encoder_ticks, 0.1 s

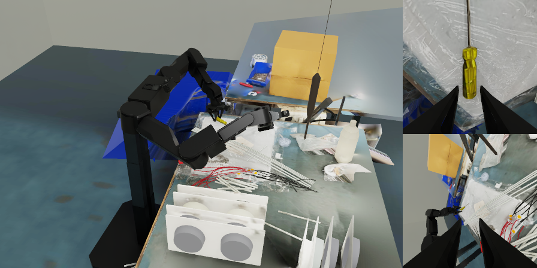R joints -86 25 56 -65 -118 -21 81, 683 -67 309, 1 82 -57, 36 -53 -77, 32. L joints 53 -85 -76 133 78 22 -65, 373 324 28, 15 -9 -99, -47 -88 1, 40. Torso joints 14. Base. Camera 795 -1470 1176, -23 79 -56, 96 28 0
1067,2338,2682,1304,703,1807,2965,32,2649,1086,1185,3565,2935,2295,1312,40,14,0,0,2048

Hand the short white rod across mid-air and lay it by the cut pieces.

1067,2338,2682,1304,703,1807,2965,31,2696,1084,1225,3572,2972,2282,1235,39,14,0,0,2048
